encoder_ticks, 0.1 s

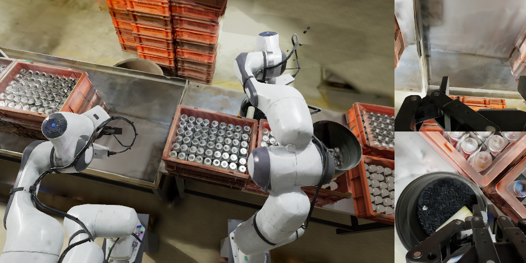R joints 21 11 -20 -93 -6 90 -36, 551 -320 353, -23 -17 -96, -59 81 0, 14. L joints 1 -62 8 -161 4 126 4, 347 352 388, 46 -1 -89, 1 100 -1, 88. Camera -84 -37 1192, 49 1 -87, 6 -100 1
2281,2172,1824,989,1983,3067,1641,14,2063,1338,2137,220,2099,3476,2097,88

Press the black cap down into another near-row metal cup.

2308,2091,1834,890,1978,3041,1767,0,2063,1338,2137,220,2099,3476,2097,88
